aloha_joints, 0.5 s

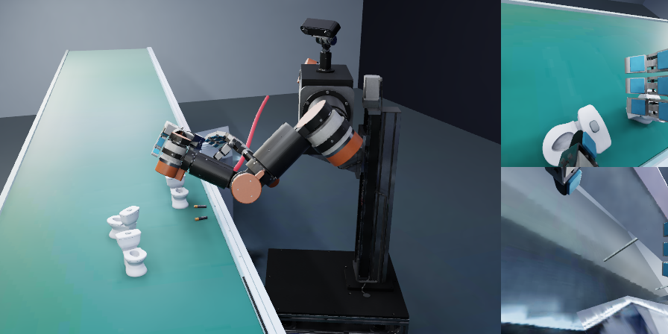R joints 113 -86 21 36 -66 -105 -12, 560 -495 -80, 69 15 -71, -16 99 4, 141, tips -102 -34 149, -164 -200 127, -135 -219 125, -105 -237 123. L joints -135 -73 -82 70 -93 -81 -87, 606 242 137, 43 18 -88, 61 -78 14, 68, tips -101 58 140, -115 141 143, -86 155 141, -57 167 137. Torso joints 455. Base. Head 46 40. Camera 194 2168 840, 7 -94 -34, -100 -7 0
[-2.363, -1.269, -1.430, 1.219, -1.626, -1.418, -1.517, 0.47, -0.101, 0.058, 0.140, -0.115, 0.141, 0.143, -0.086, 0.155, 0.141, -0.057, 0.167, 0.137, 1.977, -1.503, 0.375, 0.627, -1.148, -1.826, -0.217, 1.00, -0.102, -0.034, 0.149, -0.164, -0.200, 0.127, -0.135, -0.219, 0.125, -0.105, -0.237, 0.123, 0.455, 0.000, 0.000, 0.000, 0.796, 0.696]

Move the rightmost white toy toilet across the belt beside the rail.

[-2.336, -1.256, -1.432, 1.142, -1.652, -1.461, -1.398, 0.48, -0.101, 0.058, 0.140, -0.115, 0.140, 0.143, -0.086, 0.154, 0.141, -0.057, 0.166, 0.137, 1.977, -1.503, 0.375, 0.627, -1.148, -1.826, -0.217, 1.00, -0.102, -0.034, 0.149, -0.164, -0.200, 0.127, -0.135, -0.219, 0.125, -0.105, -0.237, 0.123, 0.455, 0.000, 0.000, 0.000, 0.795, 0.697]
